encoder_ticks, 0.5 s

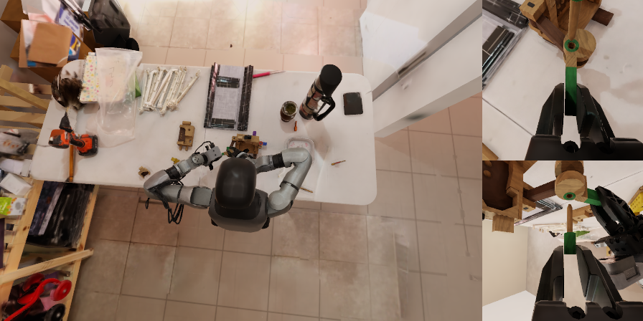R joints -96 -43 95 -38 -83 -2 54, 230 77 158, 52 64 -56, -78 63 1, 13. L joints -9 88 -24 -37 -52 24 -12, 215 129 74, 41 -54 -73, -85 -51 -10, 11. Camera -8 -13 1044, 21 3 -98, 12 -99 -1
958,1561,3127,1619,1102,2024,2659,13,1946,3051,1775,1623,1459,2325,1916,11

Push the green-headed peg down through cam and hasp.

964,1563,3133,1610,1090,2029,2670,0,1946,3051,1775,1623,1459,2325,1916,0
